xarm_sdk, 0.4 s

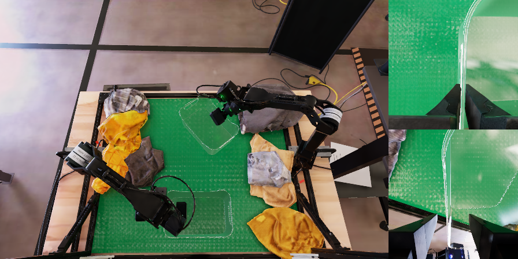R 216 -110 105, 30 34 -89, -63 77 8, 45. L -215 128 98, 2 -9 -100, 0 -100 9, 2. Camera -301 32 1037, 42 -2 -91, -1 -100 1
right.set_servo_cartesian([216.4, -109.8, 104.6, 174.8, 26.2, -142.9])
right.set_gripper_position(476)
left.set_servo_cartesian([-214.8, 128.5, 97.6, 174.9, -1.2, 0.0])
left.set_gripper_position(21)

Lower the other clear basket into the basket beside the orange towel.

right.set_servo_cartesian([216.3, -111.0, 65.6, 174.8, 26.0, -143.0])
right.set_gripper_position(205)
left.set_servo_cartesian([-214.7, 128.5, 97.6, 174.9, -1.2, 0.0])
left.set_gripper_position(0)
